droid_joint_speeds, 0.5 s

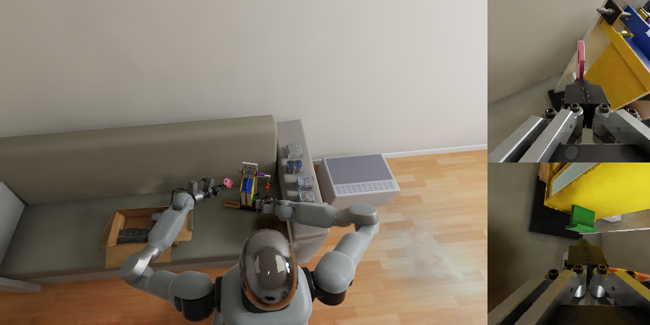R joints 1 45 -71 99 23 -35 -1, 534 -70 161, 58 32 -75, 81 -12 57, 0. L joints 26 -39 19 -88 -70 27 17, 594 129 275, 52 -70 -49, -59 -71 38, 3. Camera -102 50 1534, 56 -3 -83, -9 -100 -3

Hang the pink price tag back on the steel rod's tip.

[0.00, 0.00, 0.00, 0.00, 0.00, 0.00, 0.00, 1.00, -0.67, -0.47, 0.50, -0.21, -0.92, 0.45, -2.15, 1.00]
